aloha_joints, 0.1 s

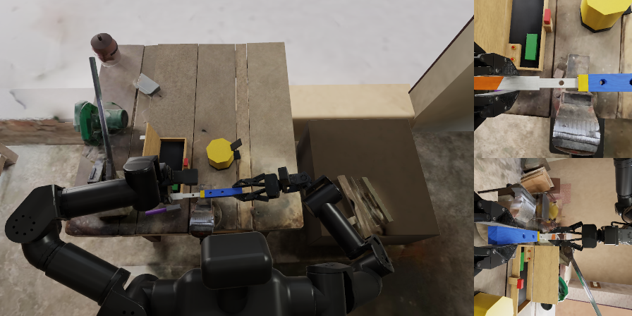R joints -16 -44 28 -111 -34 10 62, 359 -10 190, -7 98 -19, 100 7 0, 28. L joints -126 59 -114 -139 51 76 -48, 342 236 197, 2 2 -100, -100 -7 -2, 23. Camera 17 -13 1265, 41 0 -91, -1 -100 0
[-2.202, 1.036, -1.997, -2.430, 0.894, 1.331, -0.846, 0.23, -0.273, -0.764, 0.482, -1.930, -0.599, 0.173, 1.081, 0.27]

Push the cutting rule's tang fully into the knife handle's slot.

[-2.176, 1.011, -1.964, -2.417, 0.931, 1.348, -0.819, 0.00, -0.273, -0.764, 0.482, -1.930, -0.599, 0.173, 1.081, 0.00]
